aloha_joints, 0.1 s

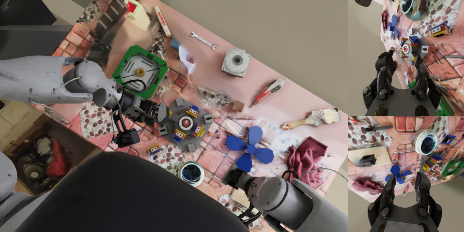R joints 21 -40 -52 -123 -124 -34 -11, 263 -148 140, 0 29 -96, 0 96 29, 52. L joints 54 -29 -16 -102 128 -8 26, 286 118 118, 13 -80 -58, -48 46 -75, 53. Camera 198 8 1078, 13 8 -99, 54 -84 0
[0.946, -0.499, -0.281, -1.784, 2.230, -0.139, 0.454, 0.44, 0.360, -0.701, -0.903, -2.147, -2.158, -0.600, -0.187, 0.43]

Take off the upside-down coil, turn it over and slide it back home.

[0.940, -0.495, -0.281, -1.884, 2.168, -0.333, 0.317, 0.45, 0.360, -0.701, -0.903, -2.147, -2.158, -0.600, -0.187, 0.44]
